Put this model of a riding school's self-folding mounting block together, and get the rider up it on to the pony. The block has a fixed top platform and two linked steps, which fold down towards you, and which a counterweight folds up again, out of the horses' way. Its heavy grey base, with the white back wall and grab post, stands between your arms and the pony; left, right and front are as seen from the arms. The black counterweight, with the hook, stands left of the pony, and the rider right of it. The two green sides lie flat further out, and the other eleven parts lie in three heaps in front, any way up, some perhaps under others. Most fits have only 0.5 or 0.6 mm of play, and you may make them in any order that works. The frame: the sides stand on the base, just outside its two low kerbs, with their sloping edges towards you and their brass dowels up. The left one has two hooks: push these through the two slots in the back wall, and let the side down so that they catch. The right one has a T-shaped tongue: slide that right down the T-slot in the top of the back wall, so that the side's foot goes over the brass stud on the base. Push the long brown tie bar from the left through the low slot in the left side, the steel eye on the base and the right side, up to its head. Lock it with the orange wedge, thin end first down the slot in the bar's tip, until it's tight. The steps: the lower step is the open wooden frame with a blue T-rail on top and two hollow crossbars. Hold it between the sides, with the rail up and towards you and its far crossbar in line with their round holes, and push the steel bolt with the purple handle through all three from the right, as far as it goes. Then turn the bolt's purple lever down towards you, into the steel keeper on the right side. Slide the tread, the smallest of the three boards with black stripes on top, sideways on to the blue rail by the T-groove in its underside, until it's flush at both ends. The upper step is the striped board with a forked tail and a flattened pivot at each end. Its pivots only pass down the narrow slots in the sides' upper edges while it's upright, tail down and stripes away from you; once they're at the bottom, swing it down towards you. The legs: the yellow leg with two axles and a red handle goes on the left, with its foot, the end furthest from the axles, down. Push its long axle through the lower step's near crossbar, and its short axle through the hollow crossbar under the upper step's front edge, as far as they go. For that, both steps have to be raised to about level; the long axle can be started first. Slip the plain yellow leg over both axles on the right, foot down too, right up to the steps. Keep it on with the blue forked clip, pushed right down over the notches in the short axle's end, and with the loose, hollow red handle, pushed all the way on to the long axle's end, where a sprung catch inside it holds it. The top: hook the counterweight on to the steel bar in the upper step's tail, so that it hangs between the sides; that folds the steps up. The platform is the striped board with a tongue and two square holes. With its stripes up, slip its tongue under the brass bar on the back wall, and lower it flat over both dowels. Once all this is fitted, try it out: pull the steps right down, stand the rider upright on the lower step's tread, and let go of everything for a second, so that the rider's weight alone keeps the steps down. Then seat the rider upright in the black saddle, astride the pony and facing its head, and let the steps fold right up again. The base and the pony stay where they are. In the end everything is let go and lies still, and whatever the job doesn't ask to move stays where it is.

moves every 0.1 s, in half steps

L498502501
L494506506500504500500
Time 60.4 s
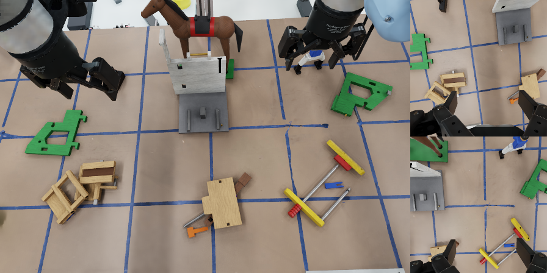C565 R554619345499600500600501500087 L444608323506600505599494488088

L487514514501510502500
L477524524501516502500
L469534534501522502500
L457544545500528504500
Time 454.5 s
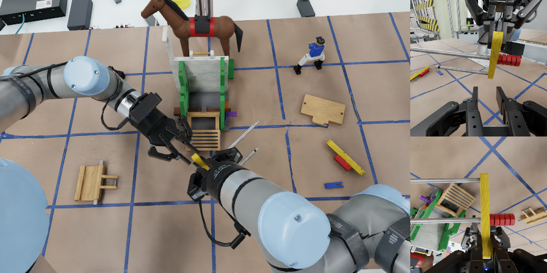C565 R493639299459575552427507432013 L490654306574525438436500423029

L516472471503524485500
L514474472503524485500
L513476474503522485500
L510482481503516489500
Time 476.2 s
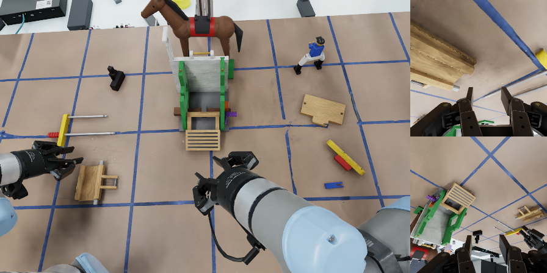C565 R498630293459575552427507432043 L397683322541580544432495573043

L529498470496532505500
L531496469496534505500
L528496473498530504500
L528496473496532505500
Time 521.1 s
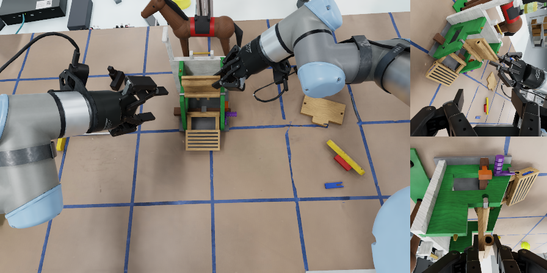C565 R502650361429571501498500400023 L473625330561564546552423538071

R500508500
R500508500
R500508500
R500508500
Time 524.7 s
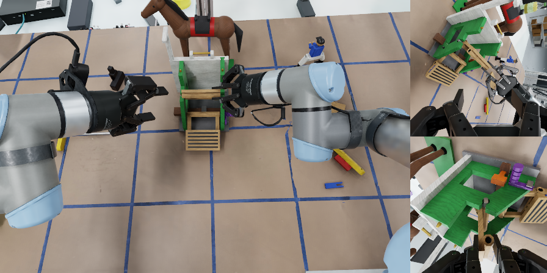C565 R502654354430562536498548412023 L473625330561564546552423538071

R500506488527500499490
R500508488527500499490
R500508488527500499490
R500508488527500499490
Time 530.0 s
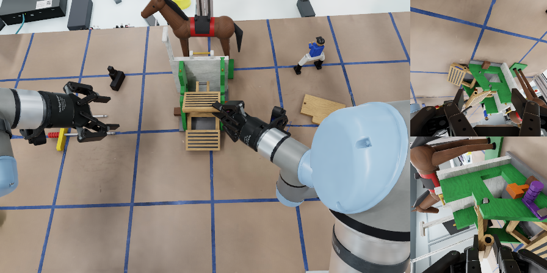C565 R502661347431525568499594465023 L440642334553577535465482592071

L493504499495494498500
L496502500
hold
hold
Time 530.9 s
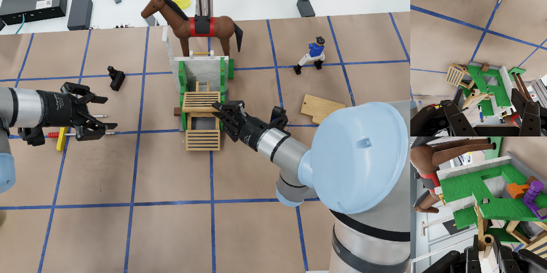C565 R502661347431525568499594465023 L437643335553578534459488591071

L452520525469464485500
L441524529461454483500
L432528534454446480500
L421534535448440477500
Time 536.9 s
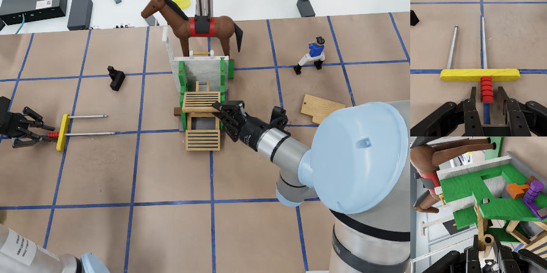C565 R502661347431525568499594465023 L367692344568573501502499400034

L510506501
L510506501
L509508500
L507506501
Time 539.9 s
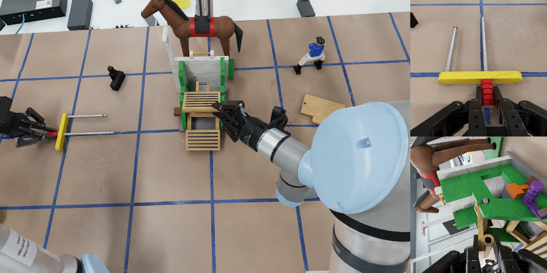C565 R502661347431525568499594465023 L369691344568573500501499400020

L500460500
L500458500
L500456500
L500454500
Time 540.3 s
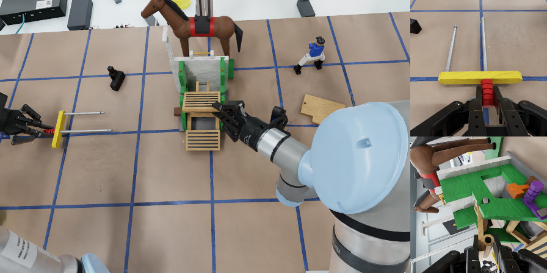C565 R502661347431525568499594465023 L369687344568573500501499400020

L498450501
L498448501
L498448501
L500456500
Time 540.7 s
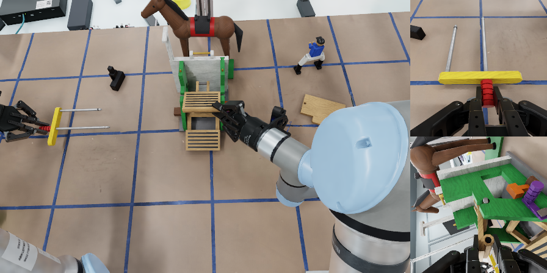C565 R502661347431525568499594465023 L369681344568573500501499400020

L500456500
L500456500
L500454500
L500462500
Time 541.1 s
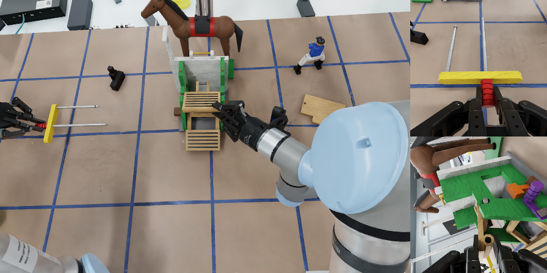C565 R502661347431525568499594465023 L369676344568573500501499400020

L500472500
L500482500
L500490500
L500494500
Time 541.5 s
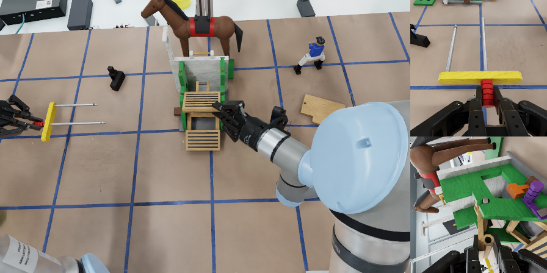C565 R502661347431525568499594465023 L369674344568573500501499400020

hold
hold
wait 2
L508506502
L530518508504500500490
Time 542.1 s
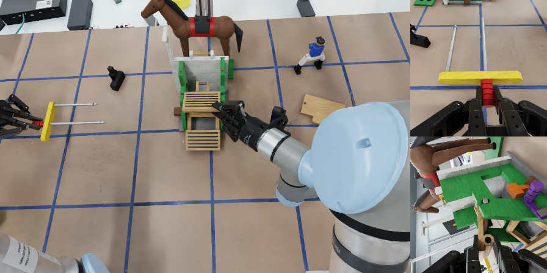C565 R502661347431525568499594465023 L369673344568573500501499400020

L566534515510500501490
L611552522514502501490
L652564522521502500490
L687570518524504498490
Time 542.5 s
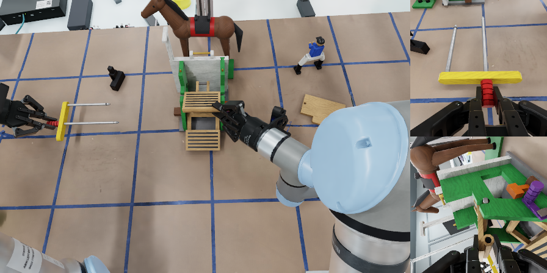C565 R502661347431525568499594465023 L380678346568573504501505400020

L713570506528504496490
L726564494529506495490
L726556478530506492490
L711544466527506491490
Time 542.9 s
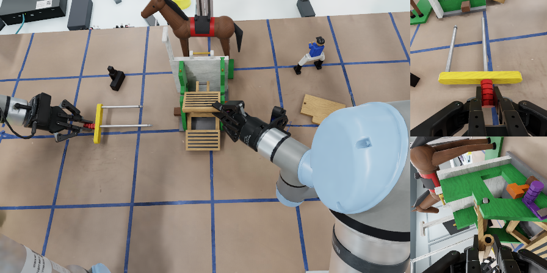C565 R502661347431525568499594465023 L405686347569571511499516401020

L683532461523506492490
L639520465518504492490
L593512473511504496490
L555506483507502496490
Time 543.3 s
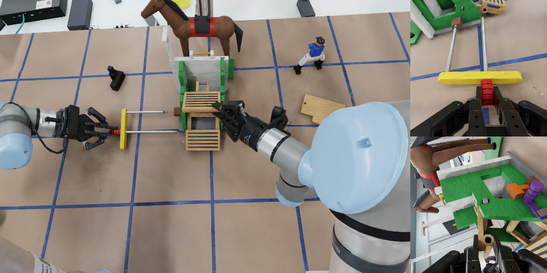C565 R502661347431525568499594465023 L423689343571568515497525403020

L531502489
L515502494
L509500495
L505500497
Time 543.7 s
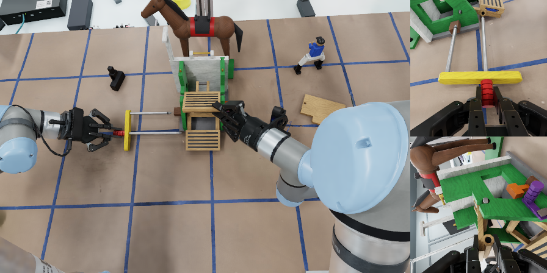C565 R502661347431525568499594465023 L426689342572568516497526403020

L503500498
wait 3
L504502500
L506502499
L507500501
L507500501
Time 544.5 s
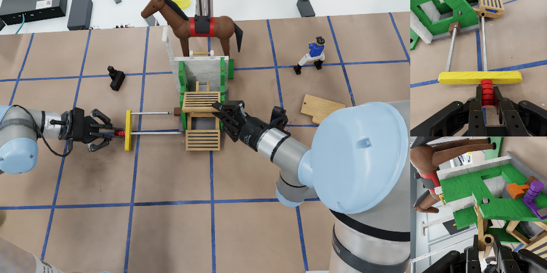C565 R502661347431525568499594465023 L427689342572567516497526403020

L507500501
L507500501
L507500501498500501490
L507500501
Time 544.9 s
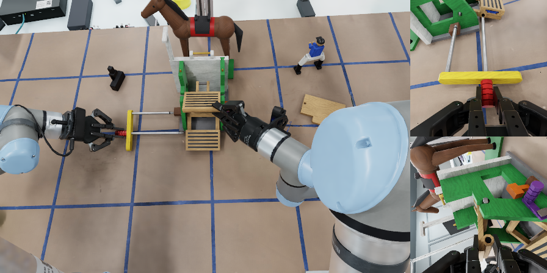C565 R502661347431525568499594465023 L428689342572567516497526403020

L509500500
L506500499
L504500500
L504500500
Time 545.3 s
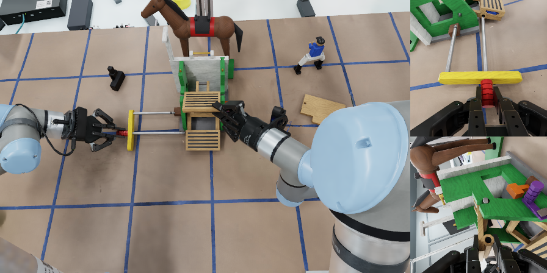C565 R502661347431525568499594465023 L428689342572568516497525403020

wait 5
L502500499
hold
L504500500
L504500500
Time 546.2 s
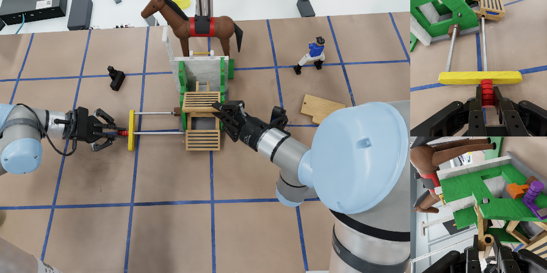C565 R502661347431525568499594465023 L429689342572568515497525403020

L504500500
L506500499
L506500499
L507500501
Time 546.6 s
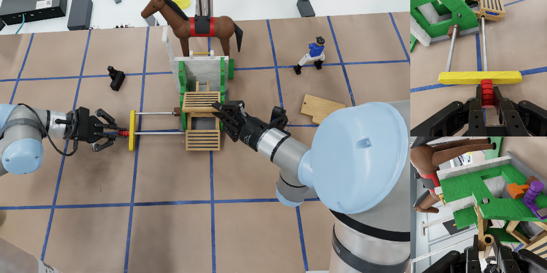C565 R502661347431525568499594465023 L430689342572568515497525403020

L505500502
L505500502
L505500502
L504500500
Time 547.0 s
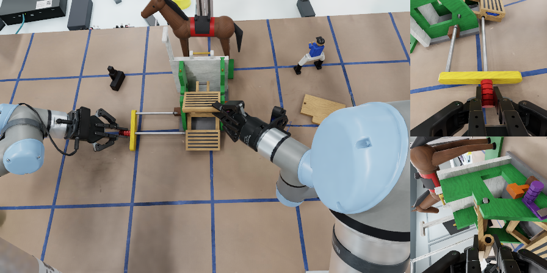C565 R502661347431525568499594465023 L431689342572568515497525403020

L504500500
L504500500
L506500499
L506500499
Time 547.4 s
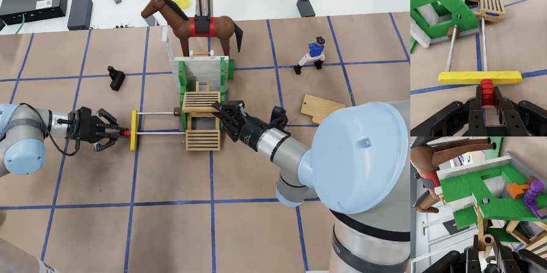C565 R502661347431525568499594465023 L431689342572568515497525403020

L507500501
L505500502
L505500502
L505500502
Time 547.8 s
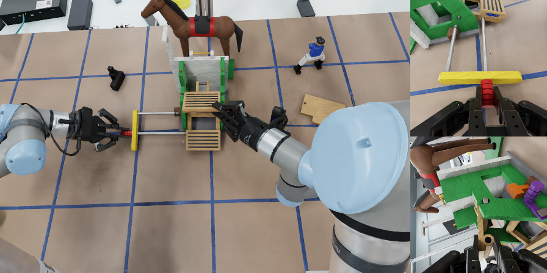C565 R502661347431525568499594465023 L432689342572568515497525403020

L504500500
L504500500
L504500500
hold
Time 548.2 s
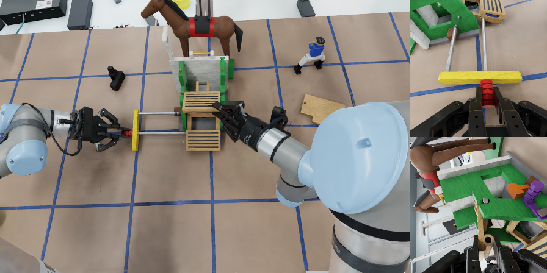C565 R502661347431525568499594465023 L432689342572568515497525403020

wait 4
R501498502496500500490 L499496498507500501490
R499496503493500499490 L500492496515500498490
R499496503488500500490 L499486494527500499490
R499494503487500501490 L499480494536500498490
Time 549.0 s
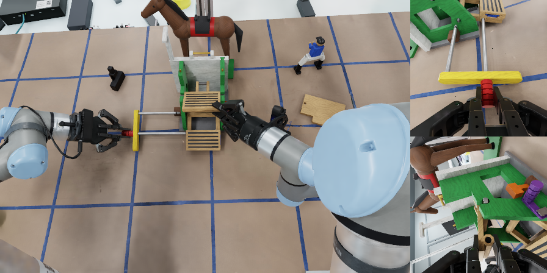C565 R502661348431527567500593462023 L433689341572567519497530405020

R501494502484500500490 L499476494541500500490
R502492503484500500490 L499474494545500498490
R502492503484500500490 L500474496546500499490
R502492503484500500490 L498472497547500498490
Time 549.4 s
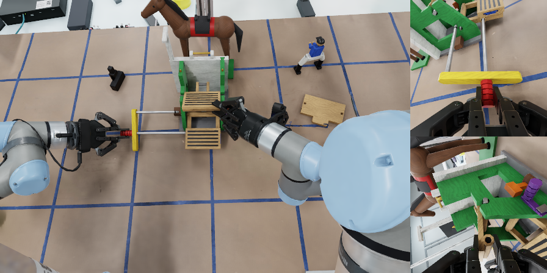C565 R502660348431531565500590457023 L433686340572562530498546411020

R500492504484500500490 L499470498547500498490
R500492504484502500490 L499468498547500498490
R500494504484502500490 L498466501547500498490
R500494504484502500490 L499468503547500498490
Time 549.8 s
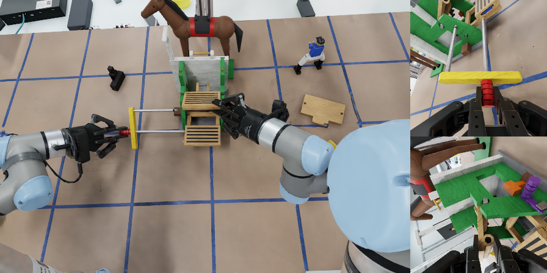C565 R502659348431535563499587451023 L433682340573554542498563422020

R500494504484500500490 L498468505547500498490
R500494504485500502490 L498468505547500498490
R500494504487500501490 L498474505537500500490
R500494504489500501490 L498476505534500499490
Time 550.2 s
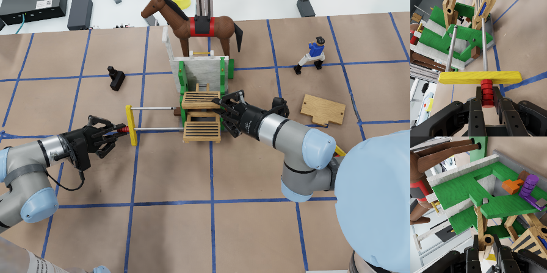C565 R502659349431539561499584445023 L433678341573545551498576435020

R502494503489500501490 L499478507532500500490
R501496502491500500490 L499480507530500499490
R501496502493500499490 L499482507530500499490
L500482509530500499490
